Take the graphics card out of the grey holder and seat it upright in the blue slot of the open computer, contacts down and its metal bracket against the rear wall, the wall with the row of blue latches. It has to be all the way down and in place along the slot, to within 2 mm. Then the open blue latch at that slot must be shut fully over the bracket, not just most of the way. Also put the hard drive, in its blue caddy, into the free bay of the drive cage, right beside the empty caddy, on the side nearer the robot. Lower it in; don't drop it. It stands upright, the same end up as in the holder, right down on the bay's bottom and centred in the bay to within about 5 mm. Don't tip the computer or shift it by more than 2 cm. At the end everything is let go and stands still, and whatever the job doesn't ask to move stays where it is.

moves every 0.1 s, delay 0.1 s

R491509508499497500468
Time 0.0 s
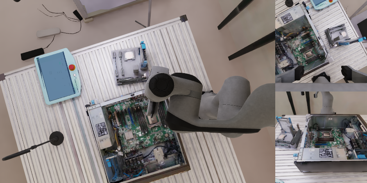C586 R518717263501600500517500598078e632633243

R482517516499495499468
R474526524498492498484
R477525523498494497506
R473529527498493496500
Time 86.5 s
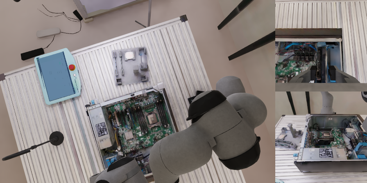C586 R475749170504599489405501470025e558640233

R500511500504501502490
R499511500504501502490
R500511500504501502490
R500512500504501502490
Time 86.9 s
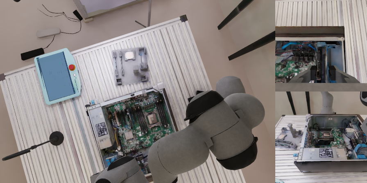C586 R475752169504599489405501470025e557641233

R500511500504501502490
R500511500504501502490
R500511500504501503490
R500512500504501503490
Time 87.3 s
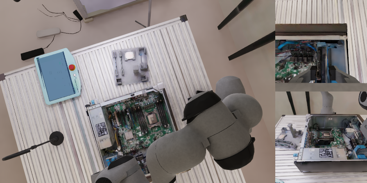C586 R475754169505599489405501470025e555642233

R500512500504501502490
R500511500504501502490
R500511500504501502490
R499511500504501502490
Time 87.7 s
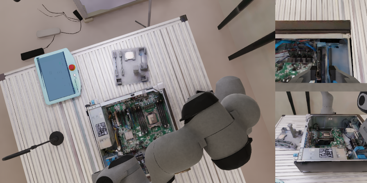C586 R475757169504599489405501470025e554642232

R500512500504501502490
R500512500504501502490
R500511500504501503490
R500513501504501502490
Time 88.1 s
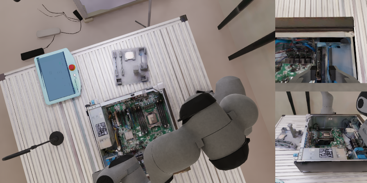C586 R475759169504599489405501470025e553643232

R500515501504501502490
R500518501504500502490
R500521501504500502490
R500523502504500501490
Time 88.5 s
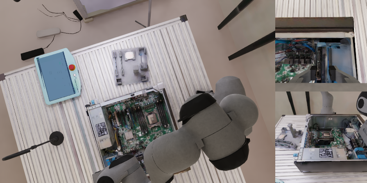C586 R475759169503599489404500470025e553643232

R500523502504500501490
R500500500500500500490
hold
hold
hold
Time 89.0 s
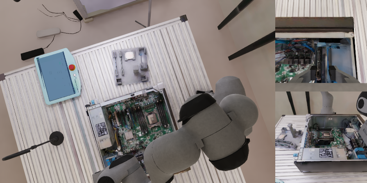C586 R475760169503599489404500470025e553643232

hold
hold
hold
hold
hold
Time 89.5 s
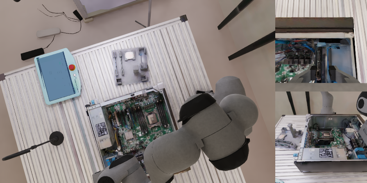C586 R475760169503599489405500470025e553643232

hold
R500500500500500500514
R500500500500500500510
R500500500500500500509
hold
R501501502
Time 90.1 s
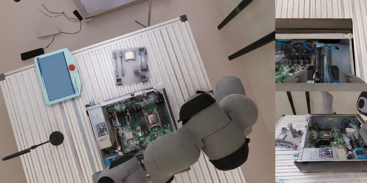C586 R474759168503599489405499470034e553643232

R501502502
R501501502
R501501501
R501490501
R501478501
R500464506
R499453511
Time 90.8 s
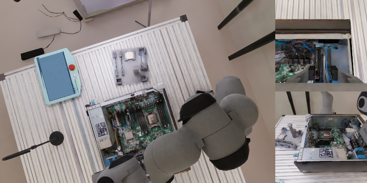C586 R474758168503599489404499471032e554643232

R497444520
R496440528
R499456523
R502473514
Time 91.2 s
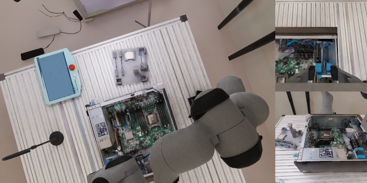C586 R472743173502599489404499471032e560638235

R505489505
R506499500
R506502500
R505502501
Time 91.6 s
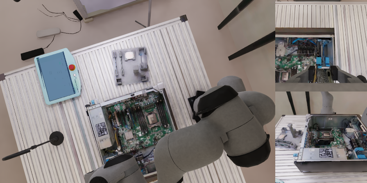C586 R471738176502599489404498470032e563636236

R504501501
R502500501
hold
hold
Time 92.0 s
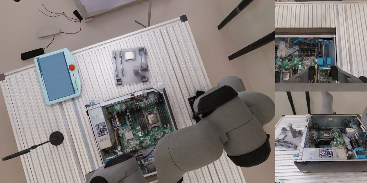C586 R472739176503599489404500470032e563636236

hold
hold
hold
hold
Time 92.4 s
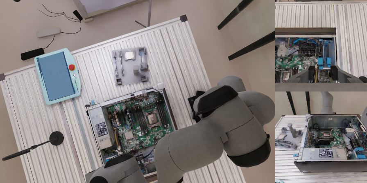C586 R472739176503599489405500470032e563636236

hold
hold
hold
hold
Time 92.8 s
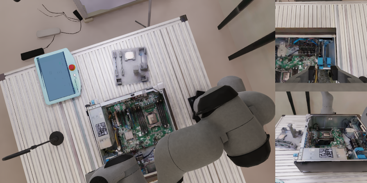C586 R472739176503599489405500470032e563636236

hold
hold
hold
hold
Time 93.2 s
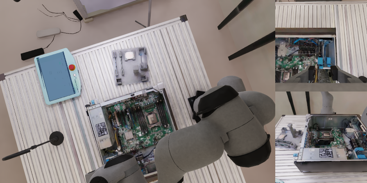C586 R472738176503599489405500470032e564636236

done
